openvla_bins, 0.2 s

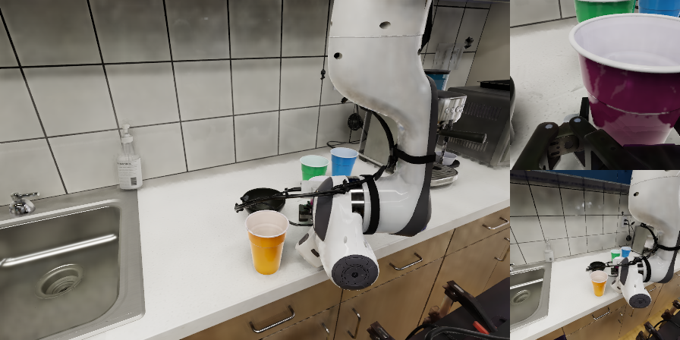R 188 98 735, 11 -18 98, 99 3 -11, 73. Camera 451, -1 -90 -43

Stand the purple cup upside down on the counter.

128 128 128 128 128 128 214
